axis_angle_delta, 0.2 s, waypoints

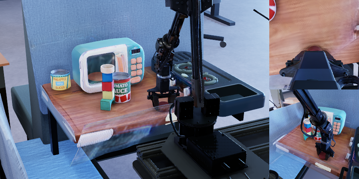R 264 -42 16, 2 0 -100, -16 -99 0, 41. Camera -889 554 638, 84 -36 -40, -40 -92 0

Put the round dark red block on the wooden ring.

position: 0.0 0.0 1.7; gripper: 3.0
